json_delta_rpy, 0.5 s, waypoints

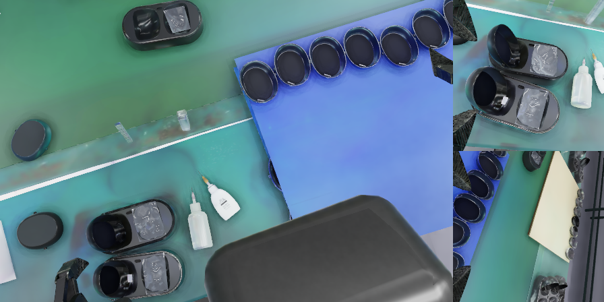R 378 -441 228, 76 31 -58, 37 -93 -1, 95. L 140 299 115, 37 -19 -91, -93 -15 -35, 89. Camera 147 43 1168, 15 -5 -99, -31 -95 0

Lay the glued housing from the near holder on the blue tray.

{"left": {"position": {"x": -16.7, "y": -5.4, "z": -14.0}, "rotation": {"roll": 3.2, "pitch": 2.6, "yaw": -8.7}, "grip": 0.93}}
